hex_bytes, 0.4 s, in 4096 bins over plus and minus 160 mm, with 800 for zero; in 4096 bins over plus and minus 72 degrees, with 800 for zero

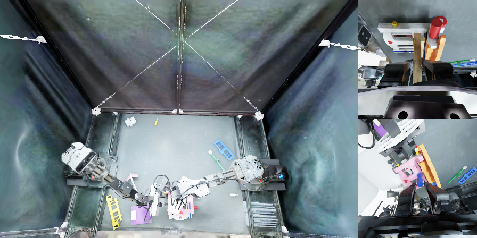R 35 966 94, 1 100 0, 43 0 90, 19. L -24 1108 93, 71 70 1, -2 1 100, 15. Camera 1215, 2 88 47, 100 -2 0

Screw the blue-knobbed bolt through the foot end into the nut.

8047FC80C7FD801CEFCB1800800800800800800FFF
